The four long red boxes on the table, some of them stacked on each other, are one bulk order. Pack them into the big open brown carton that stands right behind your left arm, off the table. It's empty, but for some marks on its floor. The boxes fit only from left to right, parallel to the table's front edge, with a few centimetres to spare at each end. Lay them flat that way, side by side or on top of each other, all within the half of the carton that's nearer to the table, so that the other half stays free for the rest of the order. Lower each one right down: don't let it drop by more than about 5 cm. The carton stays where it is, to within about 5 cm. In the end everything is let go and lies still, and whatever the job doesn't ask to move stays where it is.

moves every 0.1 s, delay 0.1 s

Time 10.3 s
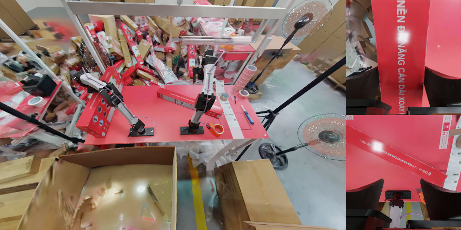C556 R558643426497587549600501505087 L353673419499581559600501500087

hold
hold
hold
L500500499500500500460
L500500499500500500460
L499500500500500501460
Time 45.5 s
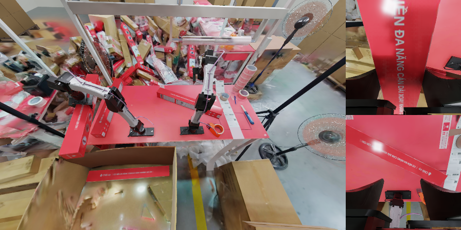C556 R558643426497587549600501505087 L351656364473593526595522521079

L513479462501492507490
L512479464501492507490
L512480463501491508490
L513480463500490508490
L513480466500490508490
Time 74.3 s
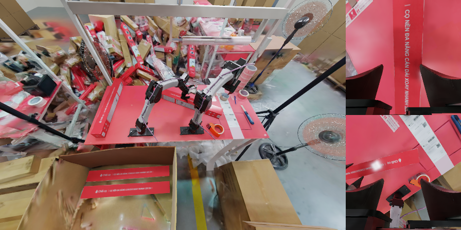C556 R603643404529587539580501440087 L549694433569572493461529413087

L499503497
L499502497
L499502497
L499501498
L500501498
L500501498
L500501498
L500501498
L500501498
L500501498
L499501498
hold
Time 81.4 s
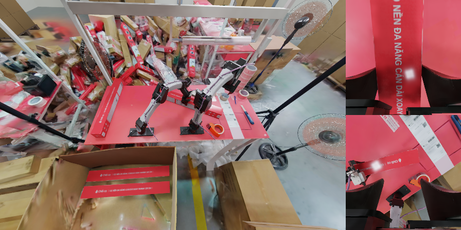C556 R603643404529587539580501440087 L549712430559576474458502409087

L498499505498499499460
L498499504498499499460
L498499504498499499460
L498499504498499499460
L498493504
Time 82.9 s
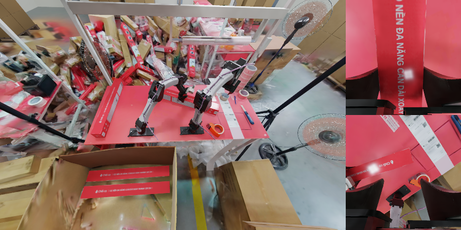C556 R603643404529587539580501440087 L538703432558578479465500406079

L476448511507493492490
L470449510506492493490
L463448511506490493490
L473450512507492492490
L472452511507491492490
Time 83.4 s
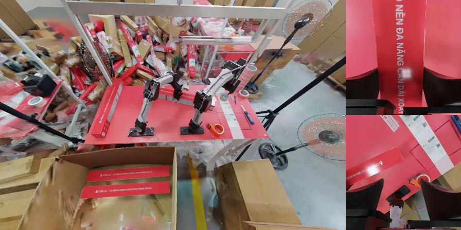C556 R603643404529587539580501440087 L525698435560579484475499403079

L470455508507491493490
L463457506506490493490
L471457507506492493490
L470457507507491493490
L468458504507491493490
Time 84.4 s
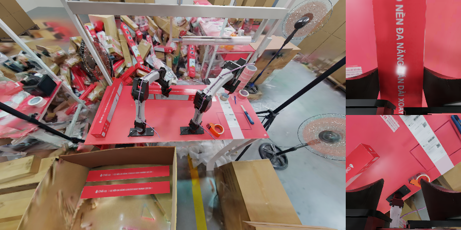C556 R603643404529587539580501440087 L496691438561579499501498400079

L470463500507491494490
L470463499506491494490
L468465497506490495490
L462465496505489495490
L471466498506491495490
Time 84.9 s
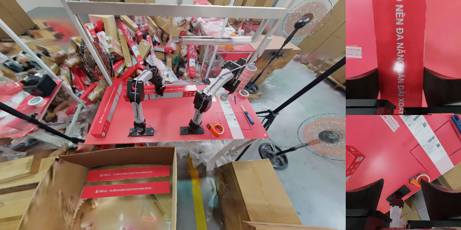C556 R603643404529587539580501440087 L481687438561579508516498401079

L471465498507491495490
L469466497507490495490
L463466495507488495490
L471467497507491496490
L473467496507491496490
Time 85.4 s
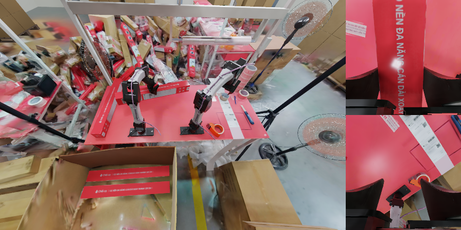C556 R603643404529587539580501440087 L465683438559579518533497406079

L471467496507491496490
L464465497509489496490
L473467498509492497490
L474466498510492497490
L472466496509492498490
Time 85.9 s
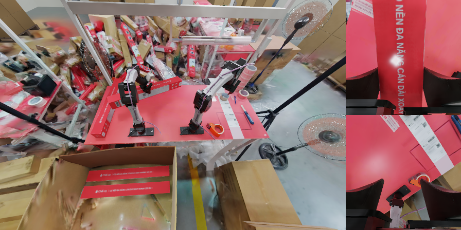C556 R603643404529587539580501440087 L451680436555579526548496412079

L465463497510490498490
L474464500511493499490
L474462502513493500490
L470459501514492500490
L463456500514490501490
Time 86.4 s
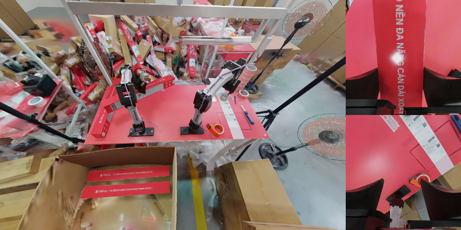C556 R603643404529587539580501440087 L438678434552579532559493420079

L472458502514493501490
L474458501514493502490
L471459497513492502490
L464457495512490502490
L473459498513493503490
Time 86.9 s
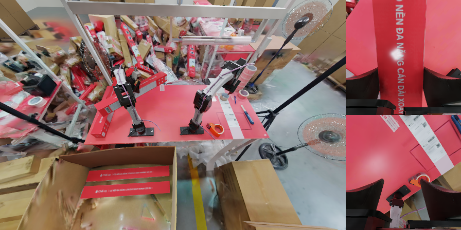C556 R603643404529587539580501440087 L424674431546579540571494430079

L474461497513493504490
L472463494512493503490
L464460490512490504490
L473462495512493504490
L475464494511493504490
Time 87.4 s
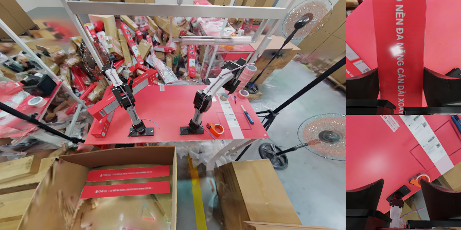C556 R603643404529587539580501440087 L410669427538579548581497442079

L474465489510492504490
L467464486510490504490
L474467491510493505490
L476468490510494505490
L474470487509493505490
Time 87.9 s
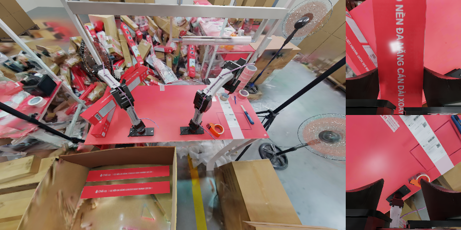C556 R603643404529587539580501440087 L398665421529579555589499454079

L468469482509490505490
L475472489509493505490
L477474487508493505490
L476475483507492504490
L471473478507490505490
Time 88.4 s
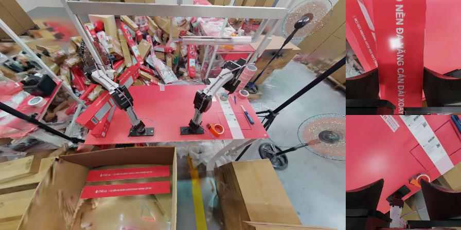C556 R603643404529587539580501440087 L388661413520578559594501467079

L468473475507489506490
L470474474507489506490
L471475473507489506490
L473476472507489507490
L474476470506489507490
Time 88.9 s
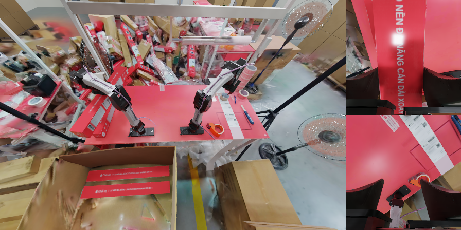C556 R603643404529587539580501440087 L375658400507578562599502487079

L477476470506490507490
L478475469506490507490
L479477467505489508490
L480478468505489508490
L482479466505489508490
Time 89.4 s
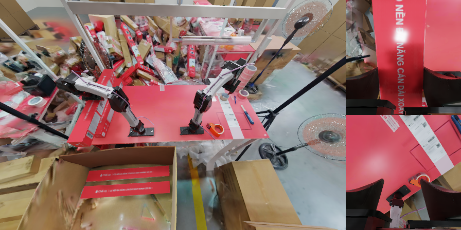C556 R603643404529587539580501440087 L365656384493578562600503506079

L484478465505489508490
L485479465504489508490
L487479465504490508490
L489480464503490509490
L490481463503490509490
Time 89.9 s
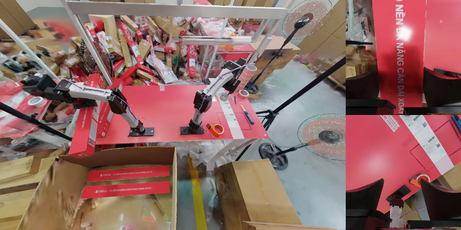C556 R603643404529587539580501440087 L359655367480578559596505526079

L492481463503489509490
L494481462503489509490
L495481463502489509490
L497481463502490509490
L499481463501490509490
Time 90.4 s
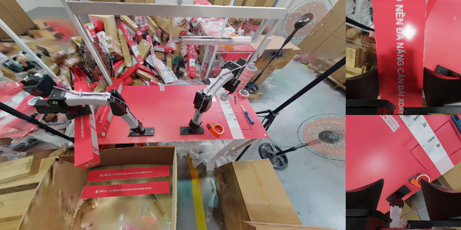C556 R603643404529587539580501440087 L357655348468578553589506545079

L500481463501490510490
L502481463501489509490
L504481462500489509490
L505481463500490509490
L507481463500490510490
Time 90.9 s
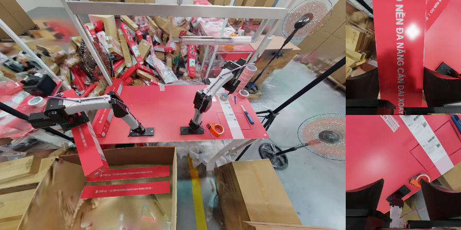C556 R603643404529587539580501440087 L359655330457578545578507562079

L509481464499489510490
L510481465499490509490
L512481466499490509490
L514481465498490509490
L515481466498489509490
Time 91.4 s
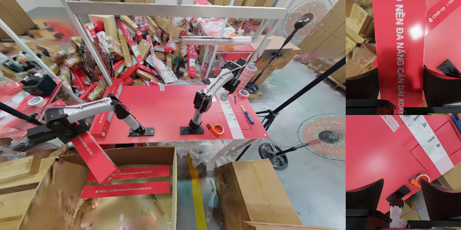C556 R603643404529587539580501440087 L365655313448578535565509576079

L517481468497489509490
L518481468497489509490
L519481469496490509490
L521481470496490509490
L522481471496490509490
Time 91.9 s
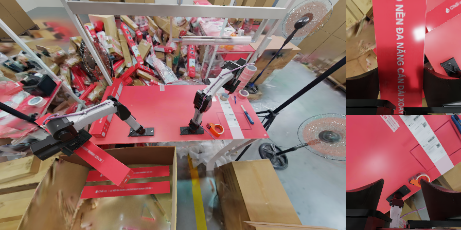C556 R603643404529587539580501440087 L374655297442578523548510587079

L523482472495490508490
L525482474495490508490
L526482475495489508490
L527482475495489508490
L529482477494489507490
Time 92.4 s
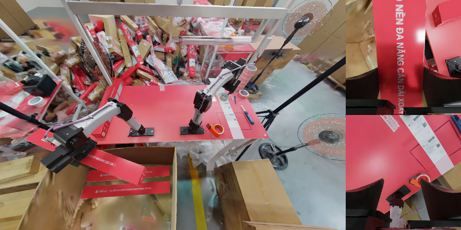C556 R603643404529587539580501440087 L387655283438578510530511595079

L529482479494490507490
L529482480493490507490
L530482482493490507490
L529482485493491507490
L525482488493493506490
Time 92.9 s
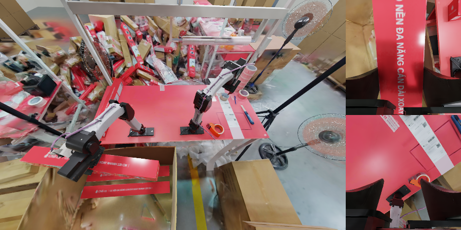C556 R603643404529587539580501440087 L402655273437578497511513599079

L518482492493495506490
L513482495493497506490
L510482497493497506490
L509482498493498506490
L507482499493498505490
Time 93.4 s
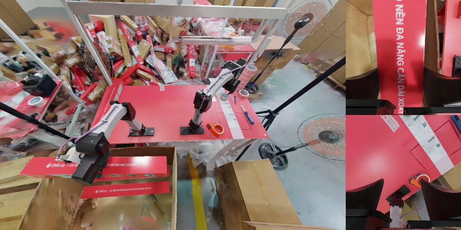C556 R603643404529587539580501440087 L411655269438578489500514599079

L505482499493499505490
L504482500493499505490
L505482499493499505490
L505483499493499505490
L503482500493500505490
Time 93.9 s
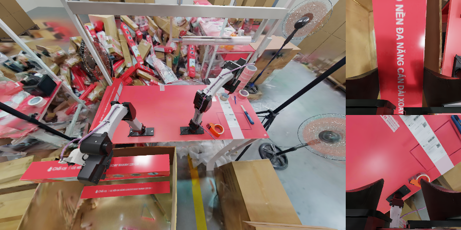C556 R603643404529587539580501440087 L415655267438578486496514599079

L499482501493501505490
L497482502493502505490
L496482502493502505490
L496482502493502505490
L496483502493502505490
L496482502493502505490
L496483502493502505490
L496482502493502505490
L496491503496502505490
L496500504499502505490
L496514505503502505490
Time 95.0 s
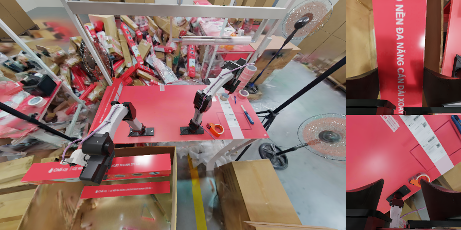C556 R603643404529587539580501440087 L416656267438578487495513599079

L496522505505501505490
L496514503503501505490
L496516503503501505490
L495520502502501505490
L495516503502501505490
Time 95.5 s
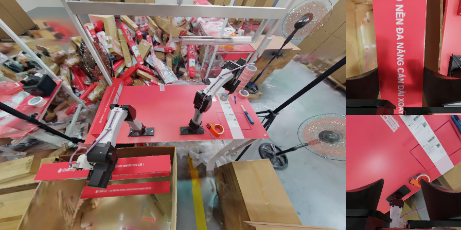C556 R603643404529587539580501440087 L416668269439579495495502600079

L496516503500500505490
L495517501497500506490
L495522503497500506490
L495521506497500505490
L495520505495500505490
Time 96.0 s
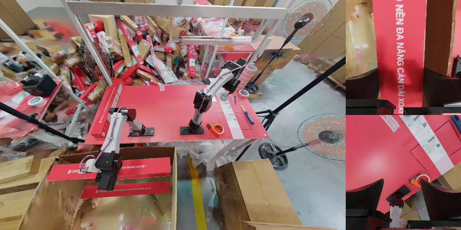C556 R603643404529587539580501440087 L416685270439579500495496600079

L495519504495500506490
L495505504495500506490
L495505502494500506490
L495511499493500506490
L495510500494500505490
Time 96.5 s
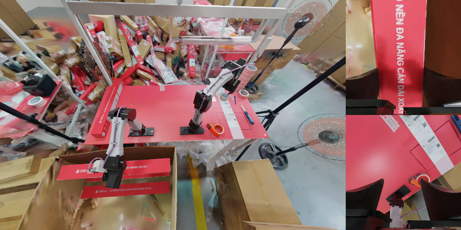C556 R603643404529587539580501440087 L416699272439579500495496600079

L495513502496500505490
L495518499495500505490
L495523499496500505490
L495528501499500505490
L495532501500500505490
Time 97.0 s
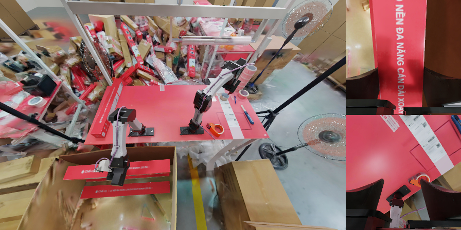C556 R603643404529587539580501440087 L416712272438579497495500600079

L495534500499500505490
L495522500499500505490
L495522500499500505490
L495524497498500505490
L495531497499500505490
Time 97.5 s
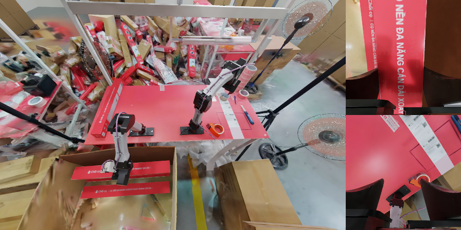C556 R603643404529587539580501440087 L416728273438579497495500600079

L495520501500500505490
L495517500500500505490
L495515496498500505490
L495516494498500505490
L495514500500500505490
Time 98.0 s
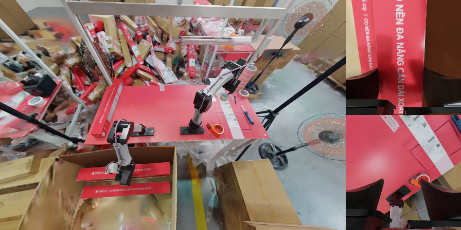C556 R603643404529587539580501440087 L416741273438579497495500600079

L495506500499500505490
L495503497498500505490
L495502495498500505490
L495503496498500505490
L495502497499500505490
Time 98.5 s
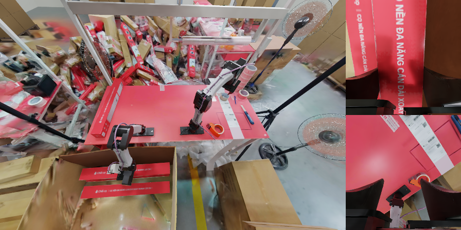C556 R603643404529587539580501440087 L416747274438579498495499600079

L495501496498500505490
L495501496498500505490
L495501496498500505490
L495498497499500505490
L495496497499500505490
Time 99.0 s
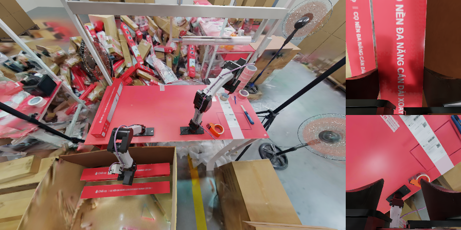C556 R603643404529587539580501440087 L416750274438578497495499600079

L496495497499500504490
L496494496498500504490
L496494496498500504490
L496494496498500504490
L496494496498500504490
L496494496498500504490
L496494497499500504490
L497495497499500504490
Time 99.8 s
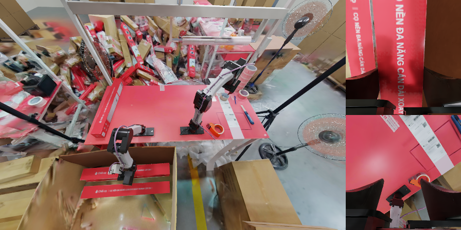C556 R603643404529587539580501440087 L416750274437578497495499600079

L498495497499500503490
L499496497
L499496497
L499496497
L499496494
L500496491498501501490
L500496488
L500496487498502502490
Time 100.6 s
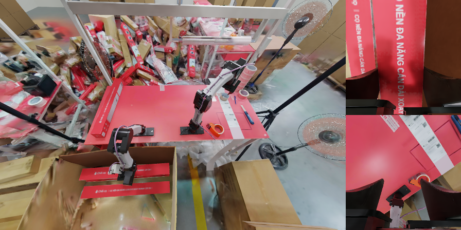C556 R603643404529587539580501440087 L415750273436577497495499600079

L500499487498501502490
L499502489498501502490
L499504491
L499505491
L498504488496501501490
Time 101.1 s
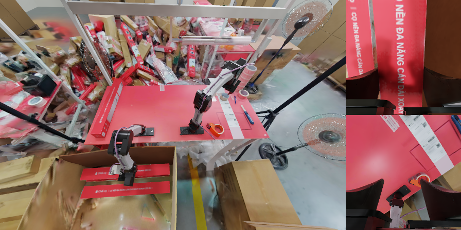C556 R603643404529587539580501440087 L416752273436577499495497600079

L498505487496501501490
L499507488496501501490
L500500500500500500490
L500500500
L500499500
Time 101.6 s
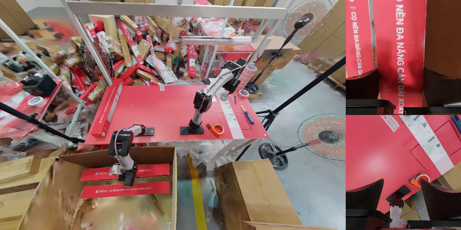C556 R603643404529587539580501440087 L415753273436576499495498600079

L500499500
L501500500500500500514
L500500500500500500510
L500499499500500500508
L503501499
L504501499
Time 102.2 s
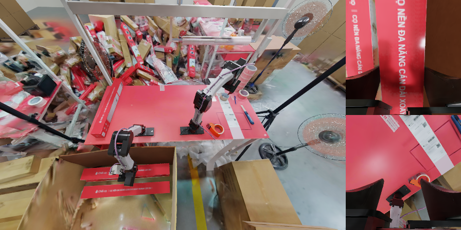C556 R603643404529587539580501440087 L414752273434575499495497600086

L504502499499500497500
L505494499499500497500
L505486499499500497500
L505473499498500496500
L505462497496500496500
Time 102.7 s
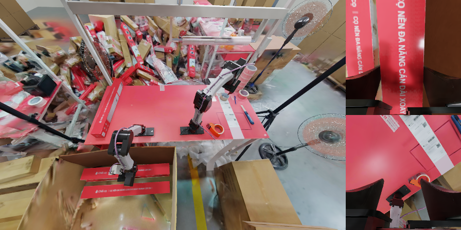C556 R603643404529587539580501440087 L414750273433574499495497600086

L505453497496500496500
L505449499497500496500
L505441497497500496500
L505434493496500496500
L504428487494500497500
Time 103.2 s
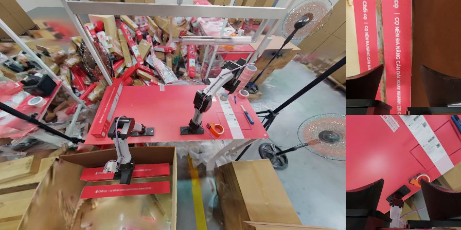C556 R603643404529587539580501440087 L414730276433574500495496600086

L504425486494500497500
L505429488494500496500
L505432489494500496500
L503438491495500496500
L502442492495501496500
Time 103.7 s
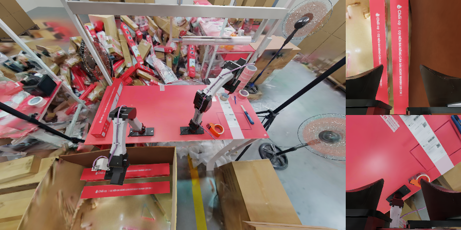C556 R603643404529587539580501440087 L414701274433574499495497600086

L497447495496502496500
L493450497496503496500
L482453501496507495500
L475455505496509494500
L471465509496510493500
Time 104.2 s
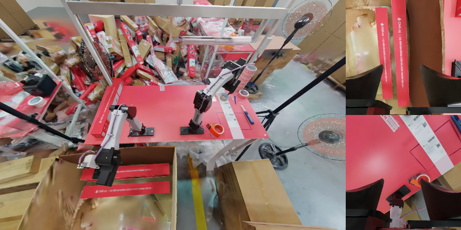C556 R603643404529587539580501440087 L409679274433574501501499600086

L471476511497510492500
L476486511499508492500
L475491513499509492500
L474496515499509491500
L478500513499508491500
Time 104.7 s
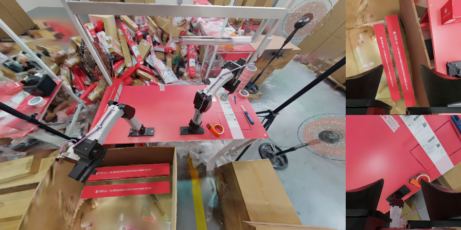C556 R603643404529587539580501440087 L394669280435575509517502599086

L478502515499508491500
L477503516499509491500
L479504515498508491500
L479505517498508491500
L478505519497508491500
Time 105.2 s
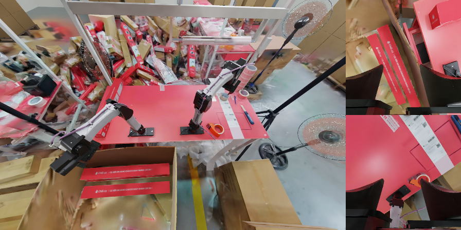C556 R603643404529587539580501440087 L382668289440577519532501595086

L480504516497507492500
L479504517495508492500
L477504517494508493500
L479504516494508493500
L480505517494507493500
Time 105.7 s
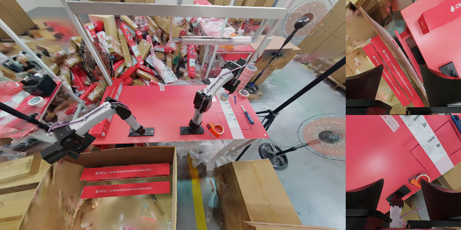C556 R603643404529587539580501440087 L371669300447580528546500589086

L479505519493508494500
L480505518493507494500
L480505520493507494500
L480506521493507495500
L481506519492507495500
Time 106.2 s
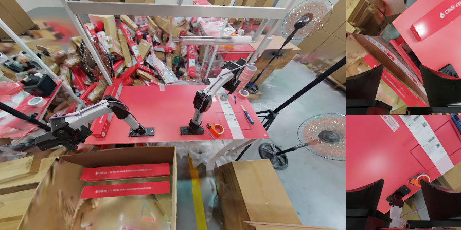C556 R603643404529587539580501440087 L361670312453582533559501581086

L482506521492507496500
L481507523491507496500
L483506522492507496500
L485508524492507496500
L483508525491507497500
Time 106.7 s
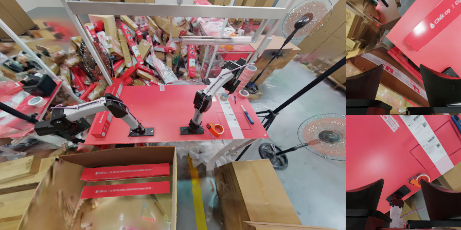C556 R603643404529587539580501440087 L353671326458583536570504571086

L484507524491506497500
L486508526491506497500
L486509526490506498500
L486508526490506498500
L489509528490506498500
